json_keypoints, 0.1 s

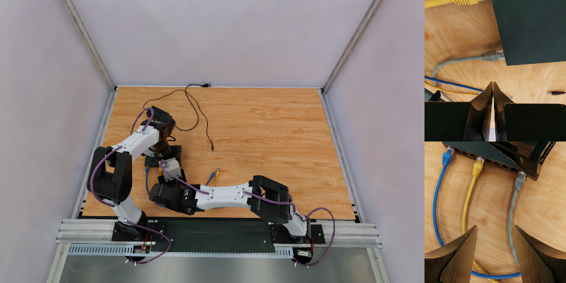R 175 184 75, 75 35 -57, 38 -92 -6, 45. L 264 174 61, -7 -9 -99, 98 -19 -5, 0. Camera -152 20 963, 51 1 -86, 1 -100 0
{"right": {"points": [84.9, 142.8, 142.7, 162.2, 214.3, 76.5, 187.0, 154.3, 72.6]}, "left": {"points": [272.3, 185.0, 179.7, 273.5, 172.3, 60.0, 253.9, 176.2, 61.0]}}

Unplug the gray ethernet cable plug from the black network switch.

{"right": {"points": [87.7, 135.0, 137.5, 166.6, 200.9, 67.4, 190.7, 139.7, 67.9]}, "left": {"points": [277.8, 191.7, 182.7, 286.2, 188.8, 62.6, 266.5, 192.4, 62.8]}}
